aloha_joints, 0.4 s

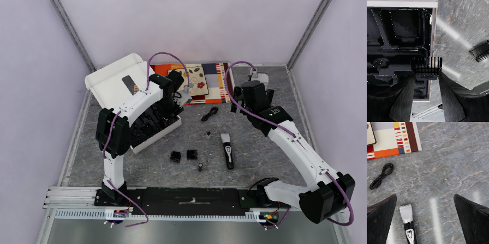R joints 24 68 64 -36 28 19, 323 -232 230, 81 -14 -57, -15 -99 3, 86. L joints -32 115 103 -73 2 20, 319 113 109, 5 -7 -100, -79 -61 0, 34. Camera -165 -4 944, 49 4 -87, 1 -100 -3
[-0.553, 2.004, 1.797, -1.272, 0.031, 0.352, 0.39, 0.423, 1.184, 1.122, -0.634, 0.487, 0.338, 1.00]

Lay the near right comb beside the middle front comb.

[-0.635, 1.758, 1.471, -1.170, 0.009, 0.230, 0.34, 0.423, 1.184, 1.122, -0.634, 0.487, 0.338, 1.00]
